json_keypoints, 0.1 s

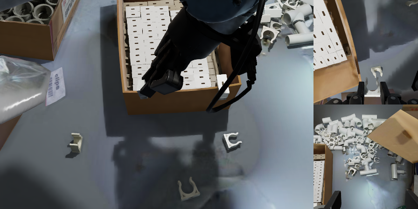R 379 -359 442, 50 1 -87, 1 -100 0, 87. L 310 3 158, -18 52 -84, -96 8 26, 25. Camera 3 -6 718, 43 -1 -90, -1 -100 0
{"right": {"points": [319.0, -360.8, 546.0, 378.2, -305.8, 442.3, 379.7, -413.1, 441.8]}, "left": {"points": [331.9, -59.7, 258.4, 288.1, 4.4, 164.1, 331.6, 0.7, 152.2]}}

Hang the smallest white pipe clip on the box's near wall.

{"left": {"points": [330.9, -78.9, 238.6, 314.4, 1.3, 150.4, 334.3, 2.2, 149.6]}}
